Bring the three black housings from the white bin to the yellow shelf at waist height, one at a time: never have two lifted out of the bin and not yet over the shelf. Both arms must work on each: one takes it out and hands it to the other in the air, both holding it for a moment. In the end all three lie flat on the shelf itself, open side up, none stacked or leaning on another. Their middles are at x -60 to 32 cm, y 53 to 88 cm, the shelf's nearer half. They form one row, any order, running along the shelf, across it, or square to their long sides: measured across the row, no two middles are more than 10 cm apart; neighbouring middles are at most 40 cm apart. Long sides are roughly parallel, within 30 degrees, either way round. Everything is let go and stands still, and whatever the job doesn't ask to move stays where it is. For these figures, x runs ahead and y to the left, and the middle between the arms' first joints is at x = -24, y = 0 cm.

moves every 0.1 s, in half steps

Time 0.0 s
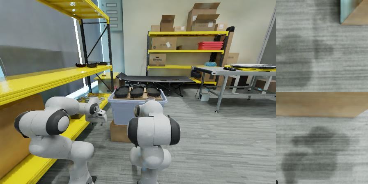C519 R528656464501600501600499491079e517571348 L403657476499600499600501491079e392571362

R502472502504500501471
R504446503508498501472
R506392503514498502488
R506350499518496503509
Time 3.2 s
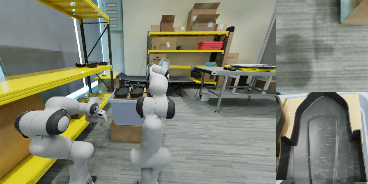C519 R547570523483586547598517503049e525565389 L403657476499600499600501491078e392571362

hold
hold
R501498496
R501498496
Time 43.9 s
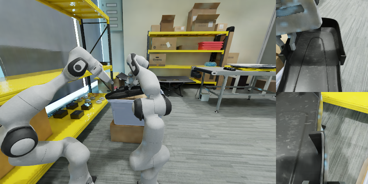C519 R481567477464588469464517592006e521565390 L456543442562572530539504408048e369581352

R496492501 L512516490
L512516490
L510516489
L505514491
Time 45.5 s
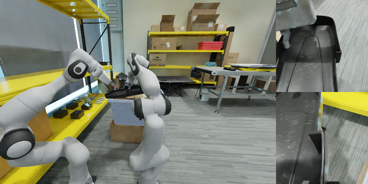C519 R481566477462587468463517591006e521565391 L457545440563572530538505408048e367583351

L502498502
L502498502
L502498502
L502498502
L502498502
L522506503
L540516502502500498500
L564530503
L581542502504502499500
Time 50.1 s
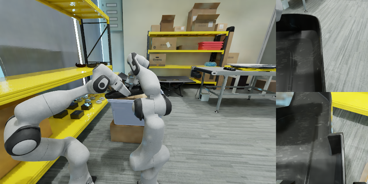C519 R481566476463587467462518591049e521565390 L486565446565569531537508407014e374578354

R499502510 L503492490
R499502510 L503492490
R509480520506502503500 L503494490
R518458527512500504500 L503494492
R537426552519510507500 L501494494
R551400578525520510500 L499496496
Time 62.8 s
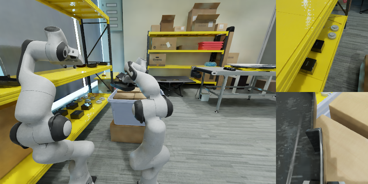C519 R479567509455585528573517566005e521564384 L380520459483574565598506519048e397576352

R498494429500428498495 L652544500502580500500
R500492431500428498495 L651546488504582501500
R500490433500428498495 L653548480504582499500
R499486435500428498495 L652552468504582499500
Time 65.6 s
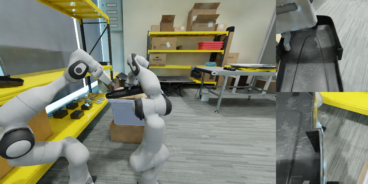C519 R481567477463587468463517591005e521565391 L458545441564571530538505408048e366583352

R501502496 L496504497
R501502496 L496504497
R501502496 L498502498
R501502496
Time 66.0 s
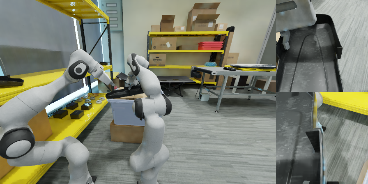C519 R481567477463587468463517591005e521565391 L458546441563572529538505407048e366583352

R499502496
R499502496
R499502496
R499502496
R499500496
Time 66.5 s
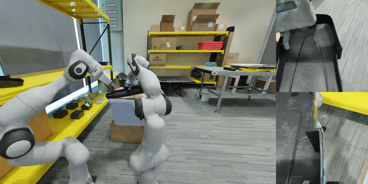C519 R481567477463587468463518591005e521565391 L458546441563572529538505407048e366583352

R499500496
R499498496
R499498496
hold
hold
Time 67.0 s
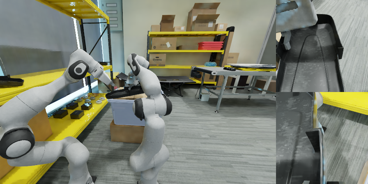C519 R481567477463587468463518591005e521565390 L458546441563572529538505407048e366583351

hold
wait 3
L514508500
L528514500500498500500
L556524502500496498500
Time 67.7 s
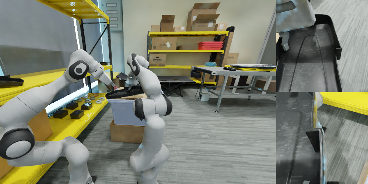C519 R481567477462587468463518591005e522565390 L459546440563572529537506407048e366583351

L580532508499492496500
L575532513497492495500
L583536516497492493500
L586536521495492493500
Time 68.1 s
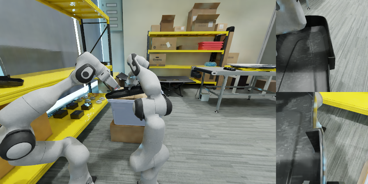C519 R481567477462587468463518591005e522565390 L469550439562572532539507408048e369582351

L574530521495492491500
L573536523495494493500
L567538524495494493500
L563538524495494493500
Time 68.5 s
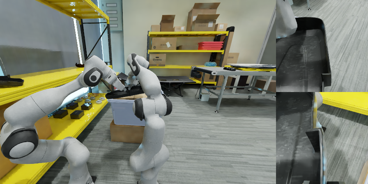C519 R481567477462587468463518591005e521565390 L478555441562571533541506409048e372580352

L550530519495494493500
L543528521495496493500
L538524520497496493500
L534524519497496493500
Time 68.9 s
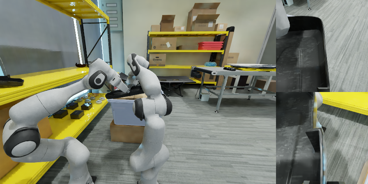C519 R481567477462587468463518591005e521565390 L483558442562571533541506409048e374579353

L532524519497496493500
L530522517495496493500
L528520516495496493500
L528520516495498493500
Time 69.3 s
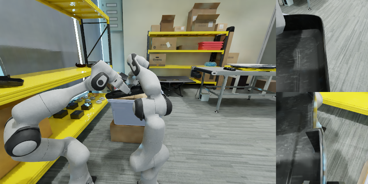C519 R481567477462587468463518591005e521565390 L485561443562571533542506409048e374578353

L528520516497498493500
L524518516497498495500
L520514513497498495500
L519510511497498495500
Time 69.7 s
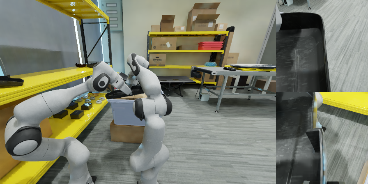C519 R481567477462587468463518591005e521565390 L487563444562571533542506409048e375578354

L517506511497498493460
L515506510497498493460
L513506510497498495465
L506506511498496498487
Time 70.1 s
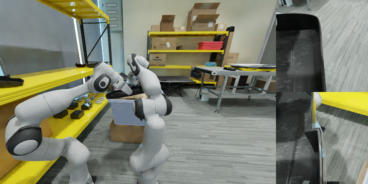C519 R480567477462587469464517592005e521565390 L488563444564570532542504409013e375578354

L503502508500498500487
R503500496 L501502508500498500487
R503500496 L501502508
R503500496 L499502508
R503500496 L499502508
R501500496 L499500508
R501498494 L499500508
R501498494 L499500506
R501498494 L499500506
R501498494 L499500506
R501498494500498500540 L499500506
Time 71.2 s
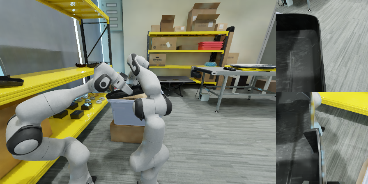C519 R481567477462587469464517592008e521565390 L489563445564570532543503410013e376577355

R501498494500498500540 L499500506
R501498496500498500539 L497500506
R500498500502498500518 L498496498
L498492490
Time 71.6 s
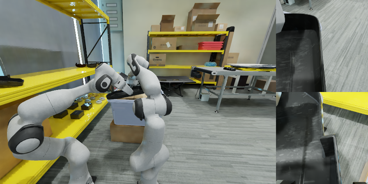C519 R481567477463587467463518591049e521565390 L489565447563570533544502410013e377577355

L498490488
L498490488
R511478510506500503500 L498490488
R517458519511500506500 L496492489
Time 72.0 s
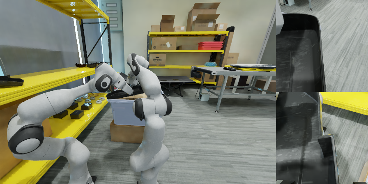C519 R481566476462587469463517591049e522565391 L489564446564570533544503410013e377577355

R534428541517506509500 L495496491
R549404562523512511500 L495500493
R552424587517530509500 L470498483500500502490
R547452606511546506500 L445496474500496502490
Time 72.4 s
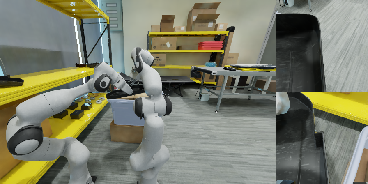C519 R488554482455588482471505596049e522565393 L488563445564570533543503410013e375578353

R536484614502556502529 L394480464500486502490
R525500617500562502529 L350468460500478500490
R528504599498564502517 L322452474500464500490
R533502580498566502500 L311442490500454500490
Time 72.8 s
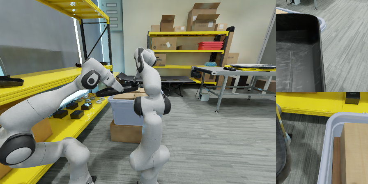C519 R492552496451587498501503600079e522566397 L470556440561570538550504413013e370584347

R545498549498566502500 L318430515500446500490
R555502524496568499500 L331418536498442502490
R567508496494568497500 L343408552498440502490
R573512472495568495500 L349402561495440503490
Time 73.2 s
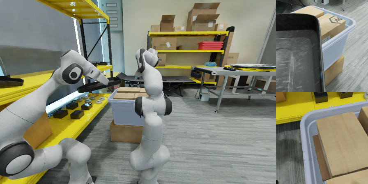C519 R499550501452587513534505594079e523566394 L442544442549569553570505429013e371590339

R569514460495562495500 L353398563493440503490
R561516454495556495500 L355396567493440503490
R548518463497546495500 L352398571492436503490
R538522473497538495500 L347404574492434501490
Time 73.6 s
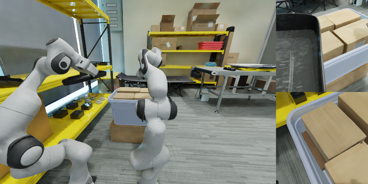C519 R508549495456587523558508581079e526565383 L419530447531570565587506451013e379586341

R526522486499526496500 L342416574492430501490
R517524494499516494500 L334426572492426499490
R512522500499510494500 L328442568494422499490
R510520503499508492500 L323456565494418499490
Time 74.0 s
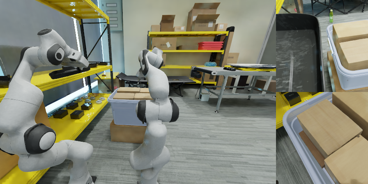C519 R509550493457587525563509577079e526565379 L393521455508570571599506484013e386580347

R510518503499506492500 L321470560494416499490
R510514503501506492500 L322478558494414497490
R506512501501504496500 L322484556496414497490
R504508499 L322484556498414498490
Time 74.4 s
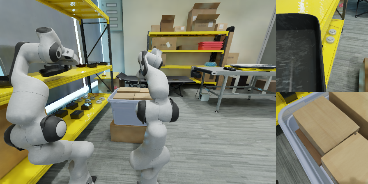C519 R510552494460588526565507576079e526565378 L366519460480572567597505524013e393575353

R505504497 L322484555498414500490
L322484555500414500490
L325484551500414500490
L327484549500416500490
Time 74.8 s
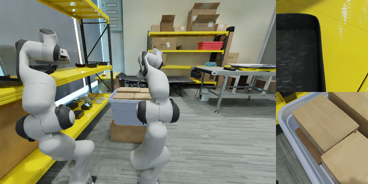C519 R511552494460588526565507576079e526565377 L341519465455572553579505561013e397570364

L329484546500416500490
L332484542500414502490
L337486536500414502490
L339488533500414500490
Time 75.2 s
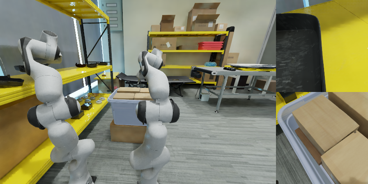C519 R511552494460588526565507576079e526565377 L318518468438572530549505587013e396566381

L354502529500420500490
L365514524500426500490
L402534522500446502490
L433548518500462502490
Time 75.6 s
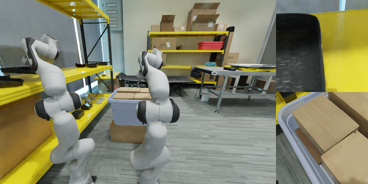C519 R511552494460588526565507576079e526565377 L301522470432573509519506598013e390565396

L464546511502478502490
L481540503502488502490
L488532498501492504490
L493528495501494504490
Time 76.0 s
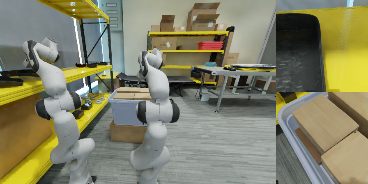C519 R511552494460588526565507576079e526565377 L298527472432573505513506599013e390565397

L495522495501496504490
L494516497
L494512499
L494512501
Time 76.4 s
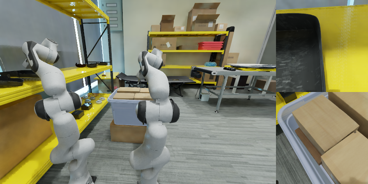C519 R511552494460588526565507576079e526565377 L298527471432573505513505599013e391565395

L494512501
L493512503
L496510501
L498506500
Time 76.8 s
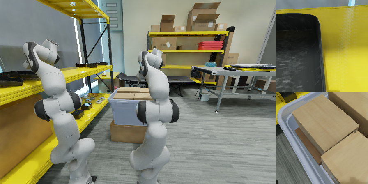C519 R510552494460588526565507576079e526565377 L297529471431572504512505599013e391565394

hold
hold
hold
hold
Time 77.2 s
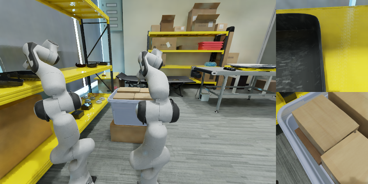C519 R510552494460588526565507576079e526565377 L297529471431572504511505599013e391564394

hold
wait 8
L498502502500500500530
L498502502500500500530
L498500502500500500528
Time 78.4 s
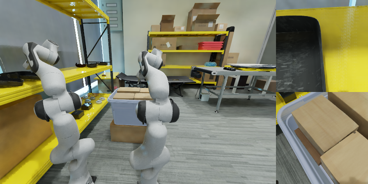C519 R510552494460588526565507576079e526565377 L297529471430572504511505599040e392564394

L500502502500500498507
hold
hold
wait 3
L512488502500500498534
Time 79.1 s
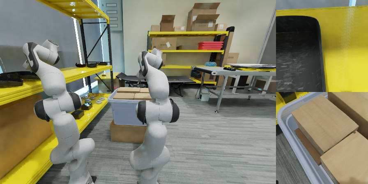C519 R510552494460588526565507576079e526565377 L297529471430572504511505599049e392564394

L526476500500500498534
L555450498500500498523
L580428496
L599422486
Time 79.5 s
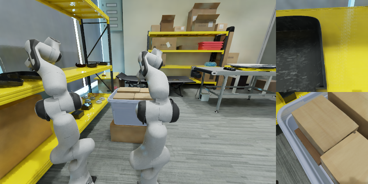C519 R510552494460588526565507576079e526565377 L305524470431573505512505599079e392564394

L606424479
L608446467
L610464456
L605482449
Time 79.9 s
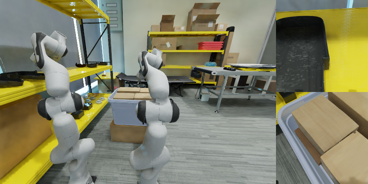C519 R510552494460588526565507576079e526565377 L318516467431572504512505599078e394564395

L602490442
L587498446
L572504452
L548508465
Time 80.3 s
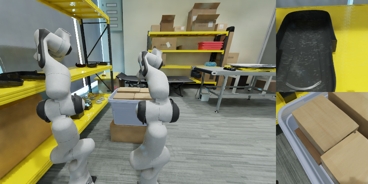C519 R510552494460588526565507576079e526565377 L331514460431573505512504599078e399565388

L528510478
L514512486
L510510489
L509508491
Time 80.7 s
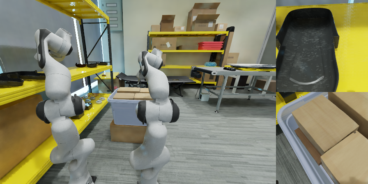C519 R510552494460588526565507576079e526565377 L333514459431573504511505599078e400565386

L510506489
L510504489
L508504489
L503502490
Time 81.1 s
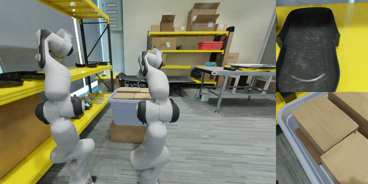C519 R510552494460588526565507576079e526565377 L334515458431572504511505599078e400565385

L499502496
hold
L497500504
L497500506
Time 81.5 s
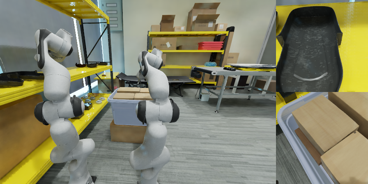C519 R510552494460588526565507576079e526565377 L334515457431572504511505599078e400565383

L499498506
L499498504
L499496504
L499496504
L499496504
L499496504
L499496504
L499496504
L499496504
L499496504
L499496504
L499496504
L499498504
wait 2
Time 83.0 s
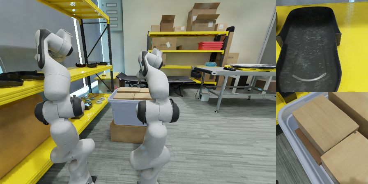C519 R510552494460588526565507576079e526565377 L334515458431572504512505599078e400565384

hold
hold
hold
hold
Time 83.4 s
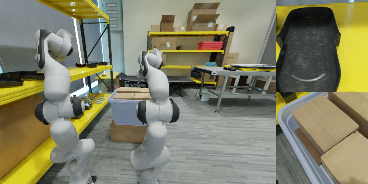C519 R510552494460588526565507576079e526565377 L334515458431572504512505599078e400565384

hold
hold
hold
hold
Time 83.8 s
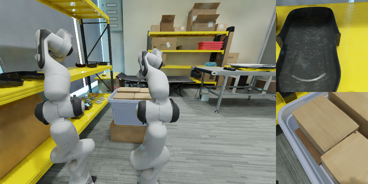C519 R510552494460588526565507576079e526565377 L334515458431572504512505599078e400565384

done
